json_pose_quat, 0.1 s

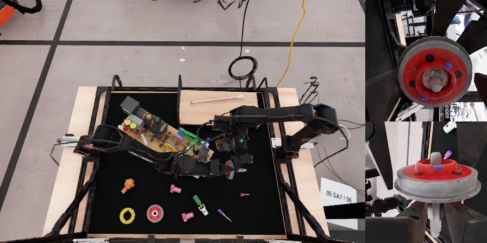R -106 -189 185, -79 8 -61, 61 12 -78, 16. L -112 -158 184, 1 -99 -13, -13 -13 98, 77. Camera -297 6 1043, 41 1 -91, 1 -100 -1
{"right": {"position": [-0.106, -0.189, 0.185], "rotation": [0.354, -0.606, -0.661, 0.267], "gripper": 0.016}, "left": {"position": [-0.112, -0.158, 0.184], "rotation": [0.657, 0.751, -0.046, 0.049], "gripper": 0.077}}

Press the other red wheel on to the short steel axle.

{"right": {"position": [-0.106, -0.189, 0.184], "rotation": [0.353, -0.606, -0.661, 0.268], "gripper": 0.000}, "left": {"position": [-0.112, -0.152, 0.183], "rotation": [0.655, 0.753, -0.047, 0.049], "gripper": 0.075}}
